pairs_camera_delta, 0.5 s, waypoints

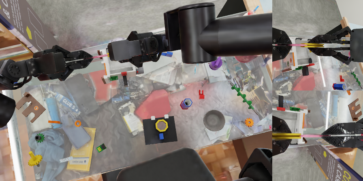R -55 -119 859, -54 -1 84, -17 -98 -12, 12. L -150 -98 827, 64 -22 74, 17 98 14, 3. Camera 961, 0 -20 -98

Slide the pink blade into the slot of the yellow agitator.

R: position x=+0 y=+0 z=-1 grip=-12 | L: position x=+13 y=-2 z=+0 rotation rx=-0.4 ry=-0.3 rz=+0.1 grip=-3
